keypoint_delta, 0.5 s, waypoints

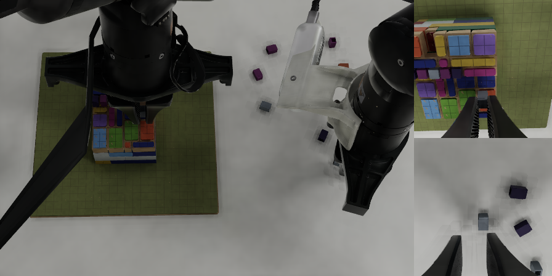R 178 646 270, 0 100 -1, 28 1 96, 17. L -37 607 304, -1 100 -5, 100 1 4, 6. Camera 680, 4 91 41, 100 -4 0

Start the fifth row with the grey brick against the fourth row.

R502500503503501505500500497 L502498503495501507504501507
